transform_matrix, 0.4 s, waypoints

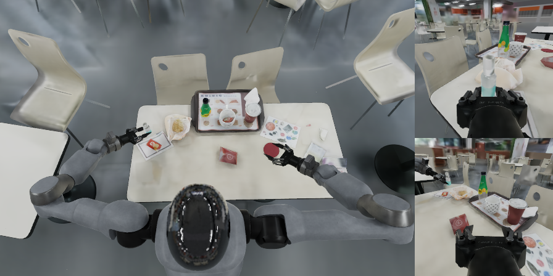R 381 -331 176, 57 68 -47, 77 -64 0, 72. L 511 317 87, 55 -71 -44, -79 -61 0, 35. Camera -18 -14 1363, 36 0 -93, 1 -100 1
right matrix: 0.301 0.765 0.569 0.381 0.360 -0.644 0.675 -0.331 0.883 0.001 -0.470 0.176; gripper: 0.072
left matrix: 0.269 -0.790 0.550 0.511 -0.348 -0.613 -0.710 0.317 0.898 0.000 -0.440 0.087; gripper: 0.035

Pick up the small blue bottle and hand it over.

right matrix: 0.296 0.774 0.559 0.382 0.365 -0.633 0.683 -0.324 0.883 0.002 -0.470 0.177
left matrix: 0.247 -0.824 0.511 0.489 -0.361 -0.567 -0.741 0.271 0.900 -0.001 -0.437 0.108; gripper: 0.000
